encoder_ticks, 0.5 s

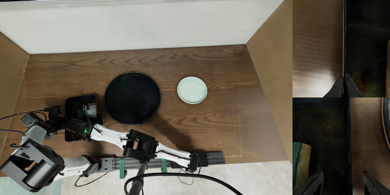R joints 70 147 123 -40 33 60, 279 272 43, 63 16 -76, 11 -99 -12, 45. L joints 48 95 46 -26 22 36, 254 444 39, 44 -6 -90, 13 -98 12, 3. Camera 79 -29 872, 33 -1 -94, -5 -100 -1
2850,3722,3447,1594,2423,2729,45,2594,3130,2576,1755,2297,2462,3

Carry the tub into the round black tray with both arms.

2850,3721,3428,1595,2424,2729,44,2592,3131,2579,1751,2283,2470,0
